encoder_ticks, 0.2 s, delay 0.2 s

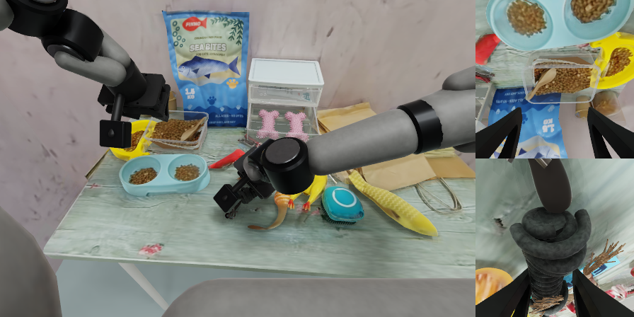R joints -74 25 -96 -119 -28 57 -64, 416 7 28, 33 -12 -94, 75 64 18, 36. L joints -75 78 -61 -115 -57 -55 -37, 466 241 193, 41 -4 -91, 12 99 1, 59. Torso joints 480. Base. Camera 65 61 478, 70 0 -72, 0 -100 0
1205,2332,960,696,1735,2698,1320,36,1191,2931,1353,743,1401,1426,1630,59,480,0,0,2048

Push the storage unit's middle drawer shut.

1200,2335,961,686,1736,2702,1317,38,1191,2931,1353,743,1401,1426,1630,60,480,0,0,2048
